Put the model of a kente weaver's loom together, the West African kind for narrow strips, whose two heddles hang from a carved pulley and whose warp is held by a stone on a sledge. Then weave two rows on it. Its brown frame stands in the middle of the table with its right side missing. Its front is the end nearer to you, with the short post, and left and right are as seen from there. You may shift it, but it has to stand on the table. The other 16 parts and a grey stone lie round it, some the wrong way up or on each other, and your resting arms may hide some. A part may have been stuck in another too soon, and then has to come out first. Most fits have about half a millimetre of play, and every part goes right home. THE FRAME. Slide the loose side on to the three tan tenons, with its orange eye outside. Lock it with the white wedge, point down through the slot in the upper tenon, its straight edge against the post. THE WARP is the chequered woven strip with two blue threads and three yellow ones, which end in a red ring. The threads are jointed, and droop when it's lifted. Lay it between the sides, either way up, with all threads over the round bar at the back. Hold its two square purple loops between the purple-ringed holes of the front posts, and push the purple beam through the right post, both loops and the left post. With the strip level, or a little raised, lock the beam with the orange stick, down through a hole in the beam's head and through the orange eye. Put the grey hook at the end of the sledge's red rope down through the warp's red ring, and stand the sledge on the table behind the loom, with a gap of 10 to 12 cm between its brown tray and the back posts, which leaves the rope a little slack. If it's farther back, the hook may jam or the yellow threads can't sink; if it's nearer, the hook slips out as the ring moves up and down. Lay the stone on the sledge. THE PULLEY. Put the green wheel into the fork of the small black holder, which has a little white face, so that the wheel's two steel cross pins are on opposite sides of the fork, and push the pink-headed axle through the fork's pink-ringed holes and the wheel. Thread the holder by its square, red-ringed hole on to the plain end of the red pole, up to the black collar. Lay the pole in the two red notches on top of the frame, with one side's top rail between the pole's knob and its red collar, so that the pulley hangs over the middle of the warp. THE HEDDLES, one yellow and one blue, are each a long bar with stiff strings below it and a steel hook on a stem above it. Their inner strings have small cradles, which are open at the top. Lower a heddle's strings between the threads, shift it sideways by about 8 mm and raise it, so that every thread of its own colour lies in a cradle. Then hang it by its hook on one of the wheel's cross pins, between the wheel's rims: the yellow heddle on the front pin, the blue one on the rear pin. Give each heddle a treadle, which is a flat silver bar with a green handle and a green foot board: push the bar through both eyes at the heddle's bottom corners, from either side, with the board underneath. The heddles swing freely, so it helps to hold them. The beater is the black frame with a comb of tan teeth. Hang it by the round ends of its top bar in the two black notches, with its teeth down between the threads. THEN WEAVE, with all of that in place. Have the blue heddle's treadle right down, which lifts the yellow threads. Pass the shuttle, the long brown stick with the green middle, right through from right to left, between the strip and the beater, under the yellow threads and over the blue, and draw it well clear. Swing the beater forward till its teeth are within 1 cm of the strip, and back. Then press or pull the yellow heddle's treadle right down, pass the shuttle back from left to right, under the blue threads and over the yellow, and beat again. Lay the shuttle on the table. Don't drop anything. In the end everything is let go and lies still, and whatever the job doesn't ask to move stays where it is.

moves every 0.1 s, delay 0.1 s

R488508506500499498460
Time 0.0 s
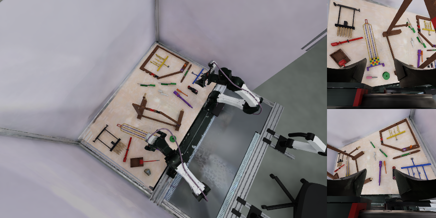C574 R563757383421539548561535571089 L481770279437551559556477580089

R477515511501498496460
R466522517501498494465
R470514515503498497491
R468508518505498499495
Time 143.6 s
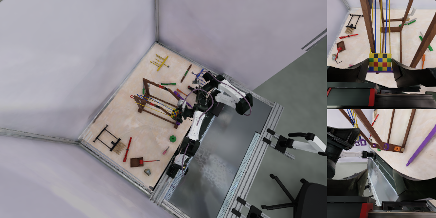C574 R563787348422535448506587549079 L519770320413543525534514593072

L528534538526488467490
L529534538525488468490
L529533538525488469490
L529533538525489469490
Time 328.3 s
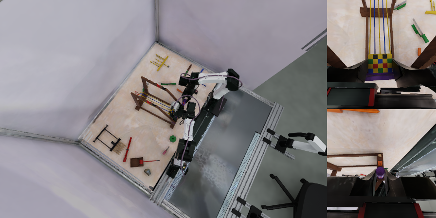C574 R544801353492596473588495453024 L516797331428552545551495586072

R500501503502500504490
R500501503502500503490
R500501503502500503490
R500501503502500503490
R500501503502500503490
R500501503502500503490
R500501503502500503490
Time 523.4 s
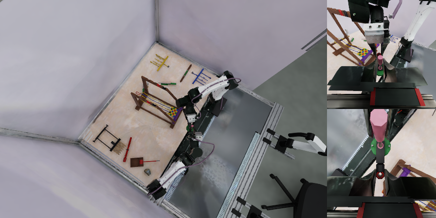C574 R548787311508571430401501489025 L549765297500500600600498500015

L500502500
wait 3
L499502501
L499503501
L500503500
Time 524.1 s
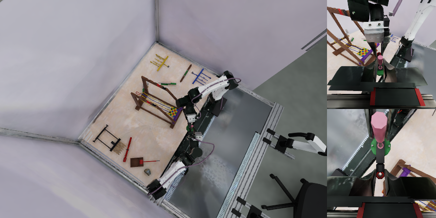C574 R548787311508571430401501489025 L549766297500500600600498500015

L501503500
L500502500
L499502500
L500502500
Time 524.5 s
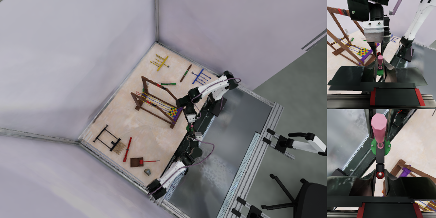C574 R548787311508571430401501489025 L549766297501500600600498499015

L500502500
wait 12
L500504500
L500507500
L500510500
L500511500
L500507500
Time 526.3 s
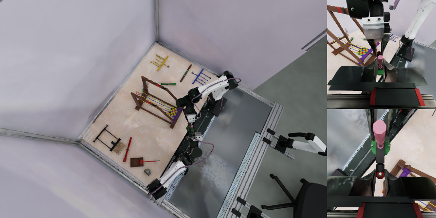C574 R548786311508570429401501489025 L549768297501500600600498499015

L500502500
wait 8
L500502500
L500505500
L500507500
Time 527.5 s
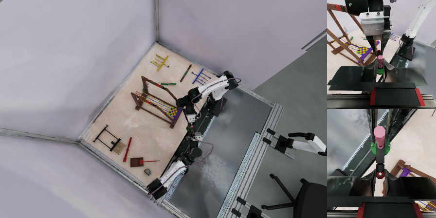C574 R548786311508570429401501489025 L549770297501501600600499499015

L500510500
L500508500
L500505500
L500502500
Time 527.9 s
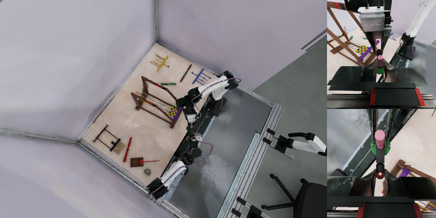C574 R547786311508570429401501489025 L549772297501500600600498499015

hold
hold
L500504500
L500507500
L500510500
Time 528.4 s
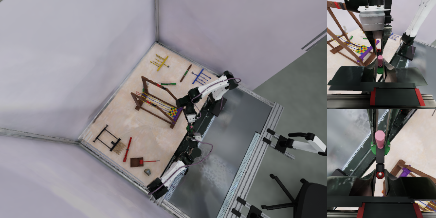C574 R548786311508570429401501489025 L549773297501500600600498499015

L500511500
L500508500
L500505500
L500502500
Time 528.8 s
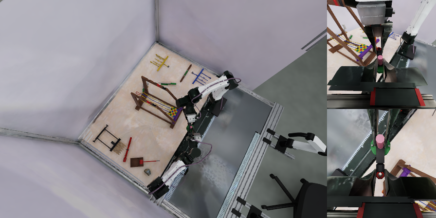C574 R548787311508571430401501489025 L549775297501500600600498499015

hold
hold
hold
L500502500
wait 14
L500501500499500500522
L500501500499500500522
L500500500499500500520
